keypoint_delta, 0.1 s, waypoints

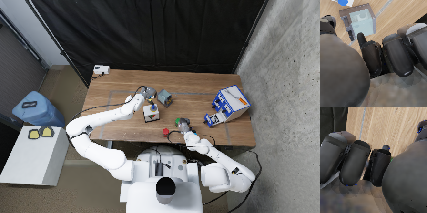R 234 1203 493, 67 53 51, 62 -2 -79, 59, tips -65 -131 229, -61 -202 229, -27 -140 130, -8 -146 122, 9 -152 116. L -39 1063 618, 0 100 -1, 11 1 99, 42, tips -63 146 219, -63 199 219, -28 152 127, -8 157 118, 9 162 111. Camera 1314, 1 88 47, 100 -1 0

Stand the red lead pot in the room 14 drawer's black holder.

R458482483458515511480520519t500500500i500500500 L500500499501500506500501497t500500500i500499500
